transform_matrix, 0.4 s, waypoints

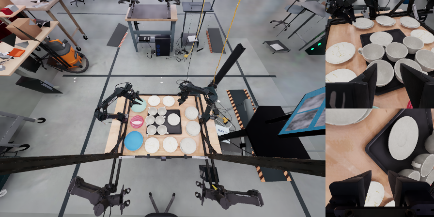R 176 -196 115, -44 32 -84, -66 52 54, 30. L 130 224 240, -27 -84 -47, -95 30 2, 32. Camera -301 4 1055, 41 0 -91, 0 -100 0
right matrix: -0.605 -0.664 -0.439 0.176 -0.796 0.516 0.316 -0.196 0.016 0.541 -0.841 0.115; gripper: 0.030
left matrix: -0.124 -0.954 -0.273 0.130 -0.453 0.299 -0.840 0.224 0.883 0.019 -0.469 0.240; gripper: 0.032

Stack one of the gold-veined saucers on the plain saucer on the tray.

right matrix: -0.901 -0.362 -0.239 0.239 -0.434 0.766 0.475 -0.166 0.012 0.532 -0.847 0.074
